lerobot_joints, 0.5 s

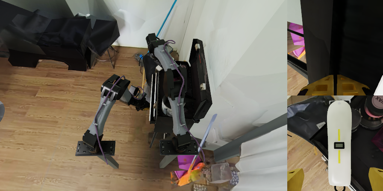R joints 16 135 128 -64 26 61, 531 -157 134, 41 -35 -85, -74 -66 -9, 75. L joints -28 147 64 23 50 -43, 315 -80 -121, -7 -83 -56, 5 -56 83, 0. Camera -193 -21 908, 51 -2 -86, -1 -100 1
{"right_j1.pos": 15.7, "right_j2.pos": 135.0, "right_j3.pos": 128.4, "right_j4.pos": -64.0, "right_j5.pos": 26.2, "right_j6.pos": 60.8, "right_grip.pos": 81, "left_j1.pos": -28.0, "left_j2.pos": 146.8, "left_j3.pos": 64.5, "left_j4.pos": 22.6, "left_j5.pos": 49.9, "left_j6.pos": -42.7, "left_grip.pos": 0}

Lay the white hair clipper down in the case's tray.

{"right_j1.pos": 15.3, "right_j2.pos": 134.8, "right_j3.pos": 129.2, "right_j4.pos": -65.0, "right_j5.pos": 25.4, "right_j6.pos": 60.8, "right_grip.pos": 82, "left_j1.pos": -32.0, "left_j2.pos": 149.1, "left_j3.pos": 67.6, "left_j4.pos": 30.0, "left_j5.pos": 49.2, "left_j6.pos": -46.7, "left_grip.pos": 0}
